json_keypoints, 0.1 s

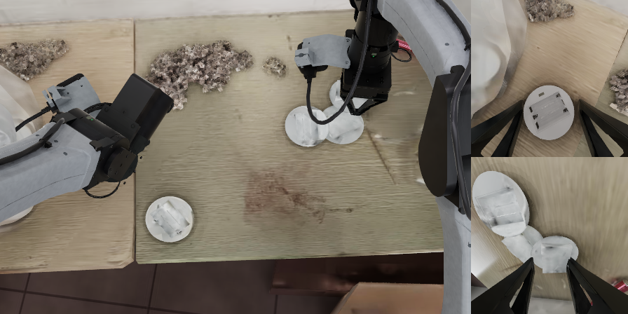R 416 -211 23, -17 0 -99, 98 -12 -17, 50. L 340 185 21, 46 33 -82, 57 -82 -1, 81. Camera -1 -12 839, 36 -1 -93, 0 -100 1
{"right": {"points": [435.8, -210.3, 140.8, 381.2, -206.4, 28.4, 450.1, -215.2, 16.7]}, "left": {"points": [284.2, 144.9, 120.0, 368.2, 143.3, 20.6, 310.9, 226.3, 21.9]}}

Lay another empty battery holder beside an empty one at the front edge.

{"right": {"points": [436.7, -208.9, 148.1, 399.0, -203.9, 32.1, 442.1, -210.0, 26.2]}, "left": {"points": [283.6, 141.8, 130.1, 367.5, 137.7, 30.4, 309.9, 221.6, 30.4]}}
